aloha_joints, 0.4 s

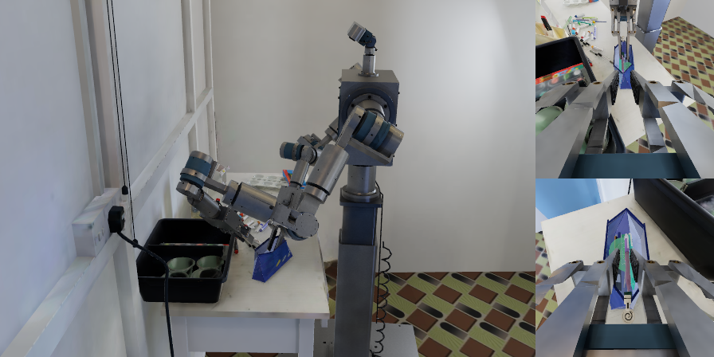R joints 135 -110 -151 -75 31 67 2, 285 279 69, 25 65 -72, 94 -35 0, 18. L joints -118 -56 84 -83 -84 129 89, 345 437 175, -27 -68 -68, -93 36 1, 19. Camera 83 1828 880, 13 -93 -34, -99 -14 0
[-2.063, -0.970, 1.466, -1.457, -1.469, 2.260, 1.558, 0.20, 2.360, -1.924, -2.629, -1.309, 0.544, 1.174, 0.035, 0.19]

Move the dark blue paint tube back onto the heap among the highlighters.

[-2.063, -0.970, 1.466, -1.457, -1.469, 2.260, 1.558, 0.21, 2.381, -1.917, -2.579, -1.425, 0.552, 1.301, 0.057, 0.20]
